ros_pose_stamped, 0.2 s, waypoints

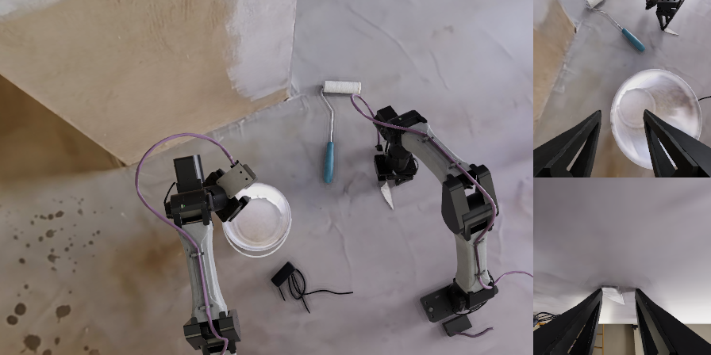R 347 -283 14, -40 15 -91, -35 -94 0, 41. L 464 113 188, 5 -56 -83, -96 -26 12, 54. Camera 292 116 1273, 16 -7 -98, -40 -92 0
right_pose: {position: {x: 0.3468, y: -0.2829, z: 0.0143}, orientation: {x: -0.961, y: 0.172, z: 0.214, w: 0.039}}
right_gripper: {position: 0.0407}
left_pose: {position: {x: 0.4637, y: 0.1127, z: 0.1885}, orientation: {x: 0.771, y: -0.565, z: 0.193, w: 0.222}}
left_gripper: {position: 0.0541}

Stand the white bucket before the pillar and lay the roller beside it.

right_pose: {position: {x: 0.3500, y: -0.2785, z: 0.0453}, orientation: {x: -0.963, y: 0.176, z: 0.202, w: 0.034}}
right_gripper: {position: 0.0423}
left_pose: {position: {x: 0.4641, y: 0.1123, z: 0.1895}, orientation: {x: 0.771, y: -0.565, z: 0.194, w: 0.218}}
left_gripper: {position: 0.0547}
